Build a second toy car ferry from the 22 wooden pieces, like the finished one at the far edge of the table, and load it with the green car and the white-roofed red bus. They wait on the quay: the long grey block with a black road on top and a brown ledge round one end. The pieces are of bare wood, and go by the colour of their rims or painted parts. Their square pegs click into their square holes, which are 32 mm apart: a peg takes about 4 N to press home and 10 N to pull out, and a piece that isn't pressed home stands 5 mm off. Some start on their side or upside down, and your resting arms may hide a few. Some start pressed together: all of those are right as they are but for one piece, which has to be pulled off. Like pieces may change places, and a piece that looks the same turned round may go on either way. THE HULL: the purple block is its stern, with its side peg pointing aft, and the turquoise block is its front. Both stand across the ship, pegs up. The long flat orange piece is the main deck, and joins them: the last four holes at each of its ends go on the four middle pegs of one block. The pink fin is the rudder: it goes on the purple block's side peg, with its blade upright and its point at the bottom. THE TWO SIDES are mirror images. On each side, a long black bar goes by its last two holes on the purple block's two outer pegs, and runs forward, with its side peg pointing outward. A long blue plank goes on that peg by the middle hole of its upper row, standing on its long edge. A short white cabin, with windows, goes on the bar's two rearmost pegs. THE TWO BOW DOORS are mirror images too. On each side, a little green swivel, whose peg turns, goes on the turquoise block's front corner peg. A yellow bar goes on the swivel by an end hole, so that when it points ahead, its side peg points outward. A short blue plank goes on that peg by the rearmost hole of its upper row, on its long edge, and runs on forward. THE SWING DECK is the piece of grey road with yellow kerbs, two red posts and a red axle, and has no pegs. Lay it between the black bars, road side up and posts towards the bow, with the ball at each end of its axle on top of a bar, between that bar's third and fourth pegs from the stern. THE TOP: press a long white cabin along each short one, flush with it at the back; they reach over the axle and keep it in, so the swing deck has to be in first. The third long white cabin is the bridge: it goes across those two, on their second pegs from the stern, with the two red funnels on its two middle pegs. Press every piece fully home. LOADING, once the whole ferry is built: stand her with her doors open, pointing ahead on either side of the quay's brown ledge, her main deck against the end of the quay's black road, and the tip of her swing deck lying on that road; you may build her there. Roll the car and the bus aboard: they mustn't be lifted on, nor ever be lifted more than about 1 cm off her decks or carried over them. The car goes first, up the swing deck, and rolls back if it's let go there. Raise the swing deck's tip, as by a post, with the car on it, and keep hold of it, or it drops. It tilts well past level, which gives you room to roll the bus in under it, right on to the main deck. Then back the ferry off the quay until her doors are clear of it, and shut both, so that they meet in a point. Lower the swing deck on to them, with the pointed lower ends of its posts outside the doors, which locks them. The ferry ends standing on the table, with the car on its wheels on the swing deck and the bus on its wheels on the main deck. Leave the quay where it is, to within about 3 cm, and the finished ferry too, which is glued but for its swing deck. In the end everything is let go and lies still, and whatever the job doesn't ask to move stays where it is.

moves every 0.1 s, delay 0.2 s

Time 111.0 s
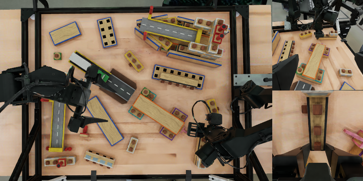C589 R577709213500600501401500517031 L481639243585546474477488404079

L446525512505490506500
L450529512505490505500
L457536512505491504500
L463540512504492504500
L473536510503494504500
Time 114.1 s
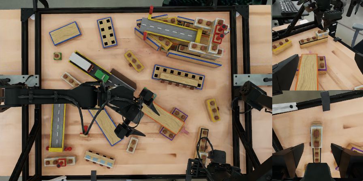C589 R572690183500600500401500517060 L520668223575536444442496419079

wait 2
R501509498
R501519497
R501525498
R500525500
R500521500
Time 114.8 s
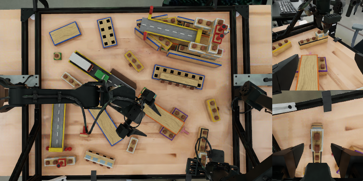C589 R572696182500600500401500516060 L520667223575535444442496419079

R500517500
R499509500
R499503501
R500499500500500500460
R500500500500500499460
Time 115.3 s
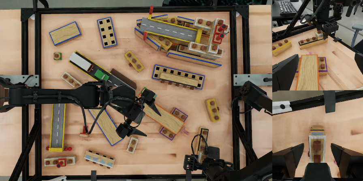C589 R572703182500600500401500517060 L520667224575535444442496419079

R500500500500500500460
R500500500501500500470
R500500500500500500470
R500499499500500500470
hold
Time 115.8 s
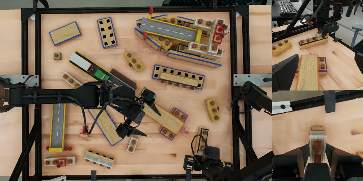C589 R572703182500600500401500517031 L520667224575535444442496419079

hold
hold
hold
R500488501 L505508498500493505500
R499475501 L510518495500486510500
R490468512500490500490 L514528494501476514500
